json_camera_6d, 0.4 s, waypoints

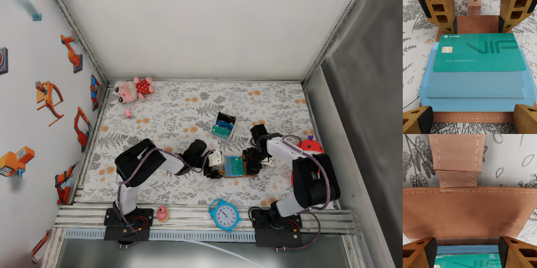R 205 146 973, -28 50 82, 5 86 -51, 53. L 100 149 982, 86 21 46, 5 87 -48, 66. Camera 946, -1 -48 -87
{"right": {"position": [0.205, 0.146, 0.973], "rotation": [0.959, 0.106, 0.264, 0.045, 0.860, -0.508], "gripper": 0.053}, "left": {"position": [0.100, 0.149, 0.982], "rotation": [0.501, -0.441, -0.745, 0.049, 0.874, -0.484], "gripper": 0.066}}

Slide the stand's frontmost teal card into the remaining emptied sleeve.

{"right": {"position": [0.204, 0.143, 0.974], "rotation": [0.958, 0.103, 0.266, 0.045, 0.866, -0.498], "gripper": 0.052}, "left": {"position": [0.099, 0.150, 0.983], "rotation": [0.501, -0.435, -0.748, 0.034, 0.873, -0.486], "gripper": 0.066}}
